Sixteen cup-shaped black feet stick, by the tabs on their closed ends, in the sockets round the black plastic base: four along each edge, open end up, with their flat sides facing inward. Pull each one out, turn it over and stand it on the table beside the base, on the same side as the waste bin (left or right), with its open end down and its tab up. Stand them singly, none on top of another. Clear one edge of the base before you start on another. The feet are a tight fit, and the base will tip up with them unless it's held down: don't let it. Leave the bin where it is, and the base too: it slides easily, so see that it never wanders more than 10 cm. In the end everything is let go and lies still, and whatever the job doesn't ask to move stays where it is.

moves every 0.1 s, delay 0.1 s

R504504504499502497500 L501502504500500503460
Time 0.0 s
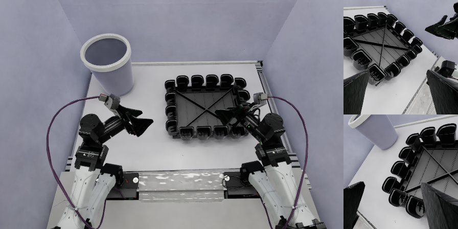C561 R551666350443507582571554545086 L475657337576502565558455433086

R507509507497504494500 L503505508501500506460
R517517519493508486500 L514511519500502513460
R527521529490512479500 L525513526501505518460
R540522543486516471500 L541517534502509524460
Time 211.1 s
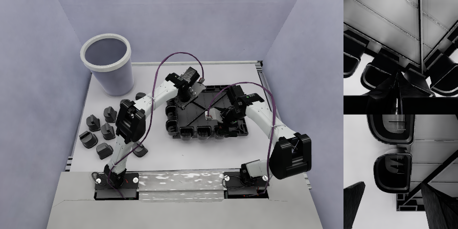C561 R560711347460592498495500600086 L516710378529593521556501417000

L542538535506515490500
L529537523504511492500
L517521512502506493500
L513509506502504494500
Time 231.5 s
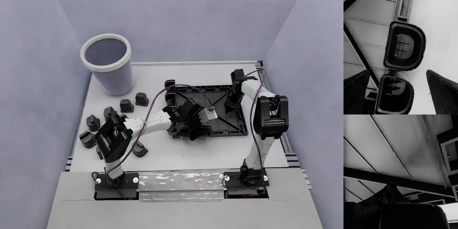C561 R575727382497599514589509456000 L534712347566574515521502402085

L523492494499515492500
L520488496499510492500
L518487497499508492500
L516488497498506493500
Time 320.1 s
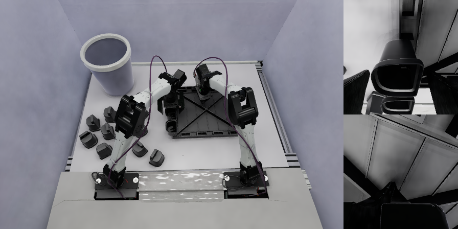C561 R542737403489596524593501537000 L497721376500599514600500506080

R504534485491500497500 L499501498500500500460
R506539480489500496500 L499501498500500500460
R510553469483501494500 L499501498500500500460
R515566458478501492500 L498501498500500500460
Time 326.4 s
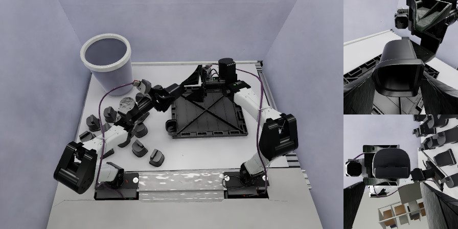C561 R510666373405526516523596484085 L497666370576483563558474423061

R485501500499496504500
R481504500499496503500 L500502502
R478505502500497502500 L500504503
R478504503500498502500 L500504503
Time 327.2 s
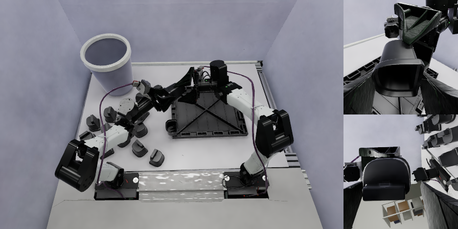C561 R502669372404525512522596481085 L498666370576480562557474422061

R494492506504499503500
R494492505504499503500
R494492505504499503500
R495492504503499502500
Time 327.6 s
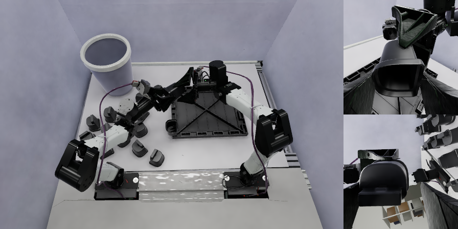C561 R502669373404524512522596481085 L498665370576479561556474421061

R495493504503499502500
R497493502503499502500
R498495500
hold
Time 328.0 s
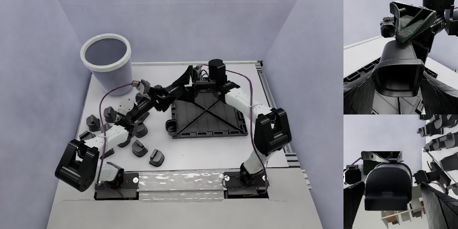C561 R500667374403522513520597484085 L498665370576479561556474421061

hold
hold
hold
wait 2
R500501499499500500460
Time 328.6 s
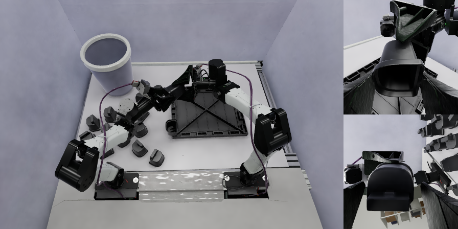C561 R500667374403522513520597485085 L498665370576479561556474421061

R499501499499500500460
R500501499499500500460
R500501499499500499460
R500501499500499500460
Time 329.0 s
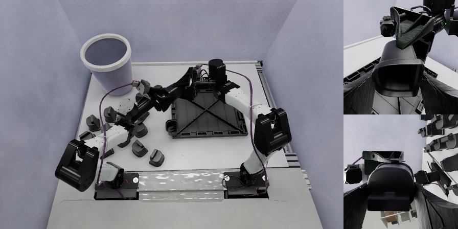C561 R500667374403522513520597485062 L498665370576479561556474421061

R500501499499500500460
L500501500500500500526
L499501500500500500526
R503501500499499499490 L498502497499501500525
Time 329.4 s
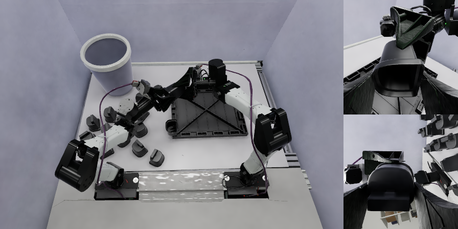C561 R500667374403522513520597485062 L498665370576479561556474421061

R507502501500498499490 L496503494
R516508512505500494490 L486515489492500503500
R524514523512502490490 L477525483486499505500
R521523534524504482490 L465532479477496507500
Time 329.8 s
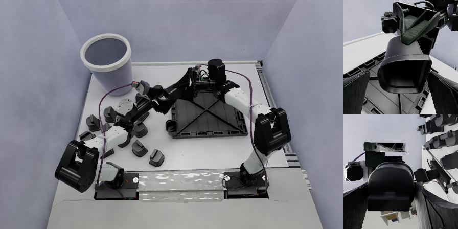C561 R500668374403523511522597486062 L495669370576483563558472423086

R517533540533506475490 L459538477471494509500
R503545537538504468490 L457546477464492510500
R495554535541502463490 L457555477459491512500
R485560528541498459490 L459559477455490512500
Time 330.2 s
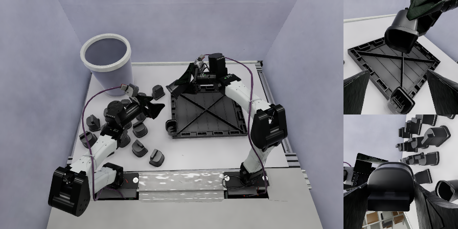C561 R504672383408533521535593508062 L483673365571498570565463434086

R481563525540495457490 L460553477454490512500
R481562525539493456490 L465535480459490510500
R482561528539492455490 L469522482463490510500
R481560528538490455490 L480513487472493508500
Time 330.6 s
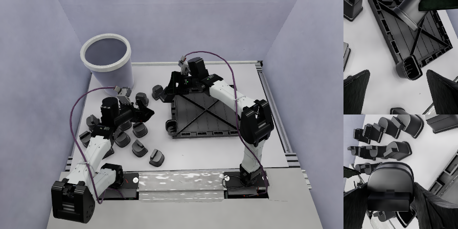C561 R492692388423556531564562546062 L468689360558539571577446467086

R479560527536489456490 L486508491479495507500
R475560524530490463490 L492504494488498505500
R472560522525491471490 L495498497495499504500
R485553519517496480490 L497494499
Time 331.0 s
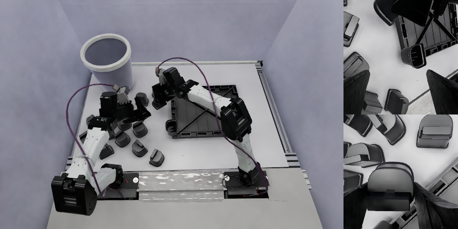C561 R479711391439569539569521570062 L465693357552557563581444484086

R496543518511499487490 L498491501
R505522517509501493490 L499489503503501502500
R506507517508502497490 L499488504504501502500
R506498516508502499490 L500489504504501501500
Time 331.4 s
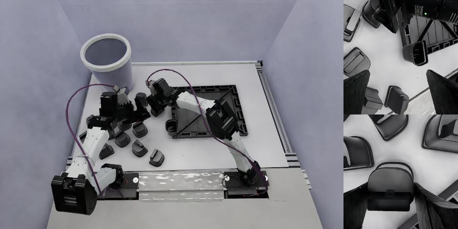C561 R475727390447575539566508575062 L464694356551560562582444486086

R507498514506503499490 L500494502
R508500512505503498490
R509501511504503498490
R510501511504503498490
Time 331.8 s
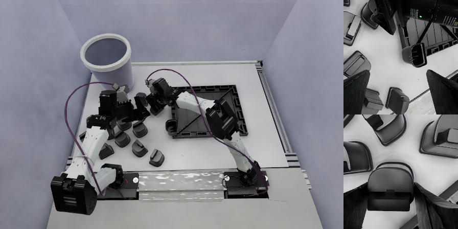C561 R474726392446573542566506575062 L464691357551558563582446483086

R510501510504503498490
R508502508503502498490
R508502506502501498490
R505499505
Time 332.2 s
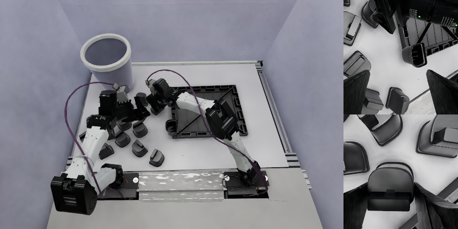C561 R475727393447573544567504574062 L464691357551558563582446483086

R504498504
R502499502
hold
R499498499
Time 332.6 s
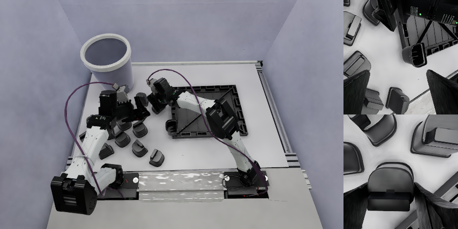C561 R476727394448573545568502574062 L464691357551558563582446483086

R499499498
R499499498
R499499498
R499498499
R499498499
R499498499
R499498499
R499498499
R499498499
R499498499
R499498499
R499498499
R499502499
R499507499
R500507499500500500519
R500506499500500500519
R501502498500500500518 L500503499496499501500
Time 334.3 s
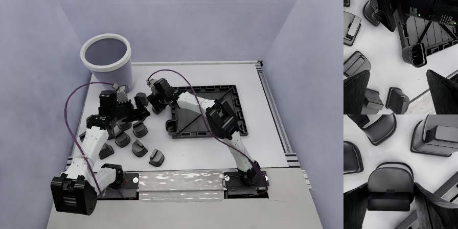C561 R477728394449573545568502574070 L464691357551558563582446483086

R502499497499500499500 L500506497493499501500
R506485494 L504511496485497503500
R509470490498501499500 L509516496477497506500
R522456488499503500500 L519521495470497510500
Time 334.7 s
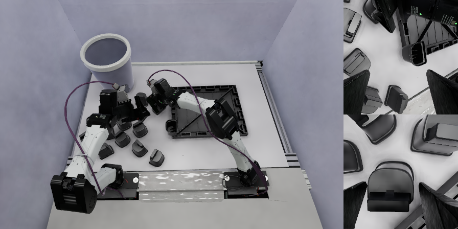C561 R477728393449574545568502574080 L465691357550562560583446487086

R533443487501505502500 L524525493466497514500
R555458483500509501500 L528529490465496518500
R575481480498512499500 L529531488466496522500
R588506478495515496460 L529532486468496526500
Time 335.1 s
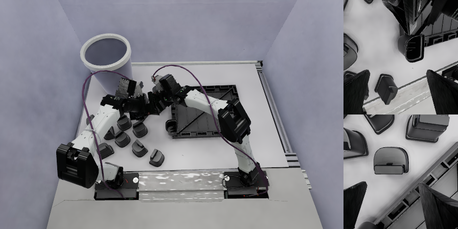C561 R487714388450573546569502572080 L475696358543582538588453500086

R590519479494516495460 L529532484470497529500
R587517480495516495460 L528531484475498530500
R585512480496515496460 L526530483478499531500
R581506482498515497463 L521527485483500528500
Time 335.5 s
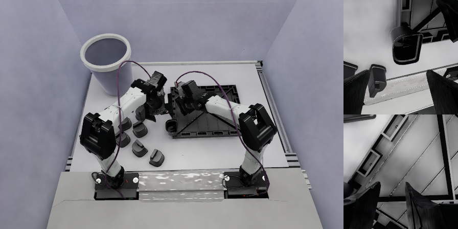C561 R517720379462580546579502561028 L491703357524596514597475506086

R577503484500515498482 L517524488487500524500
R556511490500511499500 L505518489491499519500
R538519495500507499500 L496513490494499514500
R517522500500503499500 L489508491496498511500
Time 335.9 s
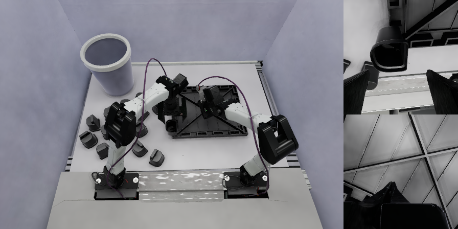C561 R540721374471582550588502548000 L501709356509600504600491504086

R507521500499501498500 L488506493496498509500
R502514502 L490505494497499507500
R501511502 L491506495497499507500
R502512500 L491507494497499507500
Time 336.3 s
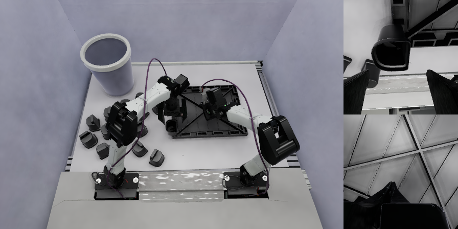C561 R542724374472581551588502547000 L500709356506600503600494505086

R502513499498500498500 L491507494497499507500
R503513498497500498500 L492506495497500505500
R503514498497500498500 L494504496498500504500
R503513497497500498500 L497501498
